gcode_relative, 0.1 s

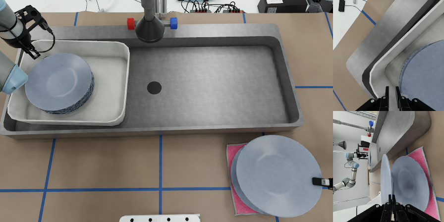R 215 -474 132, 19 89 -40, -9 -40 -91, 4. L 691 471 110, 17 17 -97, -68 -69 -24, 18. Camera 193 -13 801, 35 -2 -94, -2 -100 2

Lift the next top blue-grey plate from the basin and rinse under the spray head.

T1 G91 G1 X-0.5 Y-0.3 Z-0.2 A0.0 B0.0 C0.0 S0.5
T2 G91 G1 X0.1 Y0.2 Z-0.6 A0.0 B0.0 C0.0 S16.5
